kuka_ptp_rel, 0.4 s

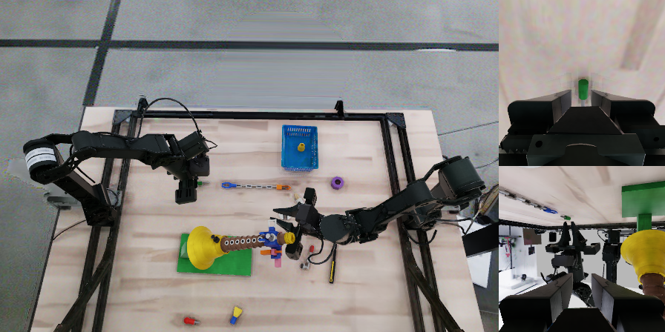R joints 17 101 30 52 35 11, -18 -44 117, 33 91 -26, -94 35 0, 20. L joints 27 90 42 -29 5 21, 114 198 28, 3 -26 -96, 100 10 0, 22. Camera -296 25 1045, 42 0 -91, 1 -100 0

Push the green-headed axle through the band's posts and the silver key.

R: GRIP(20.1)
L: PTP_REL {A1 -0.15, A2 1.18, A3 -0.32, A4 1.51, A5 -0.03, A6 -0.14}
L: GRIP(23.2)
